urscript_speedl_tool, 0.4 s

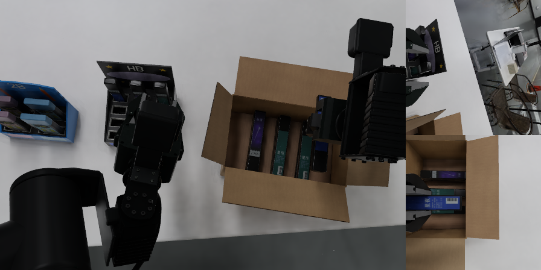R 195 611 157, -2 99 17, 99 4 -15, 23. L -67 582 183, 6 56 83, 96 19 -19, 41. Camera 803, 0 97 24, 100 0 0

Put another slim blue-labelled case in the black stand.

speedl(in_tool([-0.037, -0.132, -0.022, 0.61, -0.29, -0.02]), a=5) # right
rq_move(231) # right
speedl(in_tool([-0.029, 0.032, -0.083, 0.07, 0.47, 0.53]), a=5) # left
rq_move(153) # left
